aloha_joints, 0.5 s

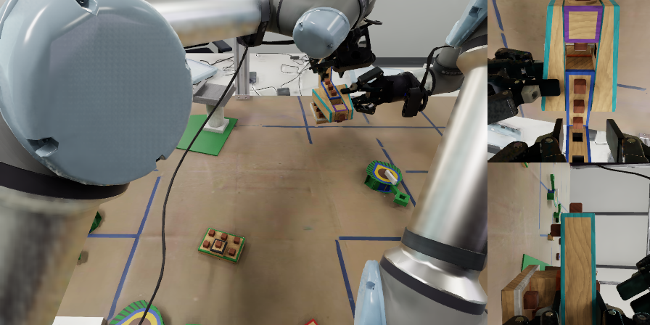R joints 63 -51 74 -38 -35 101, 618 -296 218, -10 98 -14, -4 14 99, 32. L joints -131 -131 -56 -56 105 137, 624 -249 280, 50 -11 -86, -5 99 -16, 44. Camera -67 -31 587, 74 2 -67, 2 -100 -1
[-2.294, -2.283, -0.972, -0.975, 1.832, 2.394, 0.50, 1.097, -0.885, 1.285, -0.669, -0.605, 1.770, 0.36]

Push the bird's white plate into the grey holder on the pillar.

[-2.294, -2.286, -0.973, -0.975, 1.833, 2.396, 0.50, 1.097, -0.885, 1.285, -0.669, -0.605, 1.770, 0.00]
